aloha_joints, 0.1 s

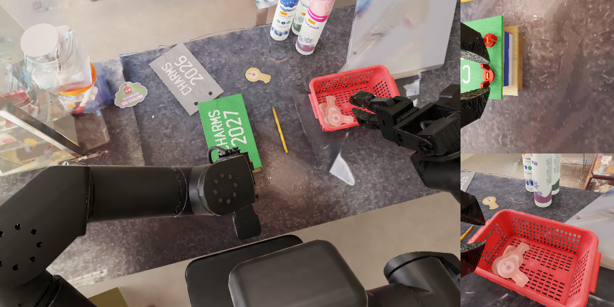R joints 25 -56 -33 -143 -156 -12 -71, 412 -319 144, 61 20 -77, -73 -25 -64, 24. L joints -135 20 -127 -134 8 15 -54, 349 15 94, 29 1 -96, 0 100 0, 33. Camera 166 54 931, 25 -6 -97, -25 -97 0
[-2.354, 0.347, -2.211, -2.330, 0.136, 0.254, -0.947, 0.35, 0.439, -0.983, -0.574, -2.494, -2.730, -0.208, -1.246, 0.25]

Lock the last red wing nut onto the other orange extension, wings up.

[-2.345, 0.342, -2.219, -2.331, 0.127, 0.264, -0.940, 0.24, 0.439, -0.983, -0.574, -2.494, -2.730, -0.208, -1.246, 0.25]
